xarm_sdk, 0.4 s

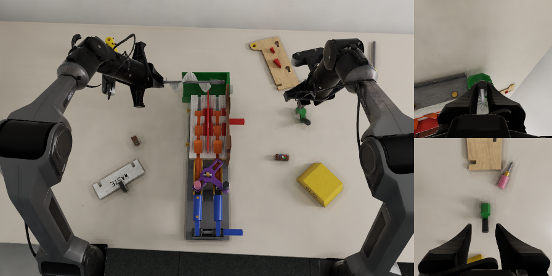R 419 -227 89, 4 2 -100, 27 -96 -1, 37. L 449 172 111, 25 -49 -83, 97 5 26, 13. Camera -3 12 840, 38 3 -93, 5 -100 -1
right.set_servo_cartesian([419.3, -227.0, 89.5, -179.4, -2.8, 15.7])
right.set_gripper_position(328)
left.set_servo_cartesian([448.8, 171.6, 110.5, 162.9, 29.2, 84.2])
left.set_gripper_position(113)

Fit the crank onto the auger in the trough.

right.set_servo_cartesian([423.5, -230.4, 72.8, -179.6, -3.3, 14.0])
right.set_gripper_position(333)
left.set_servo_cartesian([448.7, 171.6, 110.5, 162.9, 29.2, 84.2])
left.set_gripper_position(0)
